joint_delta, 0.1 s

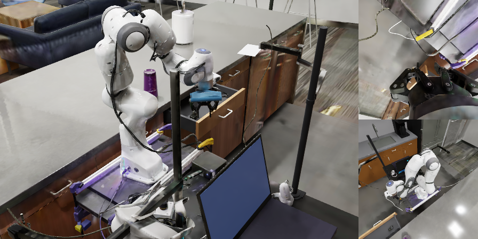R joints -85 -20 -29 -162 -10 149 -51, 363 -130 86, 12 2 -99, -59 81 -5, 54. Camera -980 -1005 1029, 68 52 -52, 61 -79 0

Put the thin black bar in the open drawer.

R361404520446391394567500
